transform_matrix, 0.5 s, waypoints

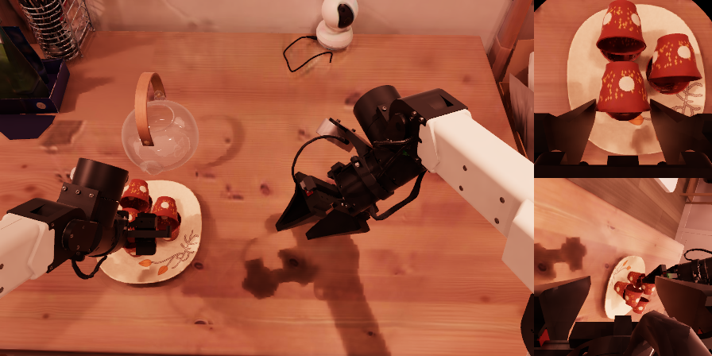R 320 -48 177, -22 72 -65, -23 61 76, 69. L 363 219 80, 47 -1 -88, -2 -100 0, 51. Camera -12 -10 769, 58 1 -82, 0 -100 -1
right matrix: -0.948 -0.232 -0.216 0.320 -0.315 0.613 0.725 -0.048 -0.036 0.755 -0.655 0.177; gripper: 0.069
left matrix: 0.884 -0.018 0.467 0.363 -0.016 -1.000 -0.007 0.219 0.467 -0.001 -0.884 0.080; gripper: 0.051

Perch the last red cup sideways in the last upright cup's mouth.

right matrix: -0.948 -0.233 -0.216 0.320 -0.315 0.613 0.725 -0.048 -0.036 0.755 -0.654 0.177; gripper: 0.070
left matrix: 0.867 -0.009 0.498 0.365 -0.008 -1.000 -0.003 0.219 0.498 -0.001 -0.867 0.069; gripper: 0.038
